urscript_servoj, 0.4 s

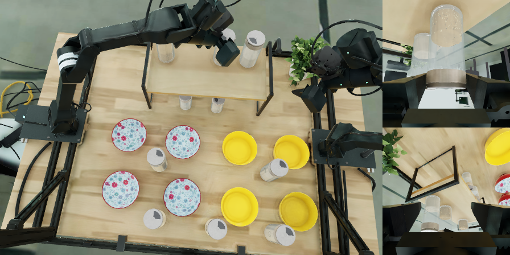R joints -30 54 72 -73 0 0, 112 -275 273, 30 49 -82, -86 52 0, 80. L joints 21 118 115 -36 -10 -9, 252 -61 250, 45 -63 -63, 81 59 -1, 56. Camera -272 15 926, 32 1 -95, 8 -100 2
servoj([-0.5308, 0.9386, 1.2500, -1.2670, 0.0008, -0.0032]) # right
rq_move(1) # right
servoj([0.3597, 2.0652, 2.0104, -0.6355, -0.1674, -0.1518]) # left
rq_move(75) # left

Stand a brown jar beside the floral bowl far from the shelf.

rq_move(0) # right
servoj([0.3805, 2.0744, 2.1163, -0.7152, -0.0981, -0.0872]) # left
rq_move(204) # left
